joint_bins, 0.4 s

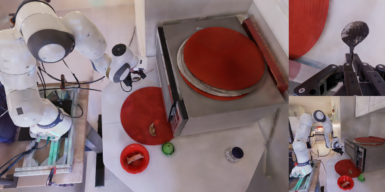R joints 22 24 2 -141 -24 187 17, 486 275 67, 30 20 -93, -54 84 1, 10. Camera 459 -368 1028, 3 46 -89, 100 -8 -1

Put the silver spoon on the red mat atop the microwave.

126 128 129 128 128 127 128 0
